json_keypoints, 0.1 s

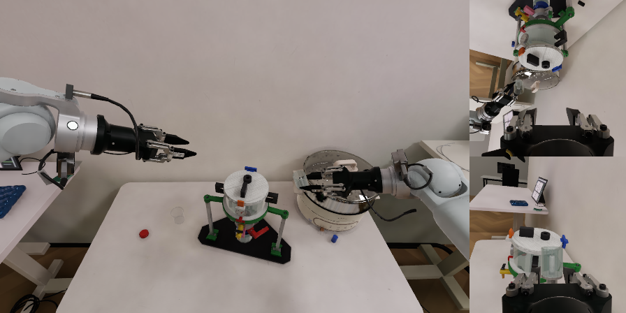R 547 -200 356, 27 89 -36, 96 -25 11, 36. L 503 109 518, 45 -74 -50, 86 51 0, 48. Camera 100 -9 833, 76 2 -65, 2 -100 -1
{"right": {"points": [514.5, -306.9, 398.5, 520.5, -192.8, 352.4, 574.3, -206.8, 358.9]}, "left": {"points": [449.9, 198.3, 578.0, 532.7, 126.3, 518.5, 474.2, 91.5, 518.2]}}

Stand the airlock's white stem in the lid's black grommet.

{"right": {"points": [520.1, -275.0, 405.8, 541.4, -161.5, 371.6, 560.7, -166.3, 373.5]}, "left": {"points": [449.9, 198.0, 578.1, 533.2, 126.4, 518.6, 473.6, 90.9, 518.4]}}
